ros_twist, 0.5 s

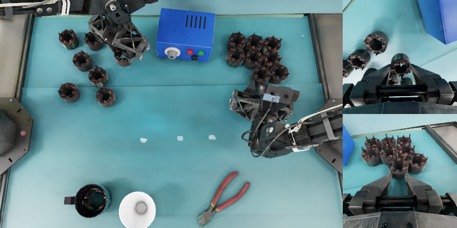R 143 -240 21, 89 -20 -40, -22 -98 0, 30. L 222 132 55, -1 1 -100, -54 -84 0, 46. Camera -129 3 677, 28 0 -96, 0 -100 0

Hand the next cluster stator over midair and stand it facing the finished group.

right_twist: {linear: {x: 0.013, y: -0.003, z: 0.002}, angular: {x: 0.00, y: 0.00, z: 0.00}}
right_gripper: {position: 0.028}
left_twist: {linear: {x: -0.078, y: -0.049, z: 0.073}, angular: {x: 0.01, y: 0.00, z: -0.10}}
left_gripper: {position: 0.020}
